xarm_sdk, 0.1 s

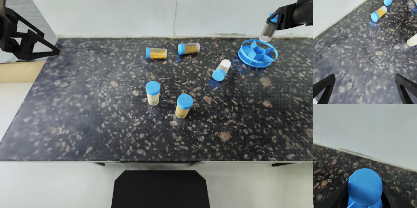R 744 -414 175, 80 9 -59, 22 -97 14, 47. L 560 329 211, 46 -48 -75, -71 -70 1, 99. Base. Camera 219 25 458, 50 0 -87, 0 -100 0
right.set_servo_cartesian([744.4, -413.8, 174.7, 166.4, -52.5, 23.4])
right.set_gripper_position(397)
left.set_servo_cartesian([560.4, 328.6, 211.3, 179.4, -41.8, -45.0])
left.set_gripper_position(843)
base.move(0.0, 0.0, 0.0)

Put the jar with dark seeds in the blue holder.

right.set_servo_cartesian([750.1, -446.8, 184.4, 175.5, -57.7, 9.5])
right.set_gripper_position(23)
left.set_servo_cartesian([560.3, 328.6, 211.5, 179.4, -41.8, -45.0])
base.move(0.0, -0.1, 0.0)
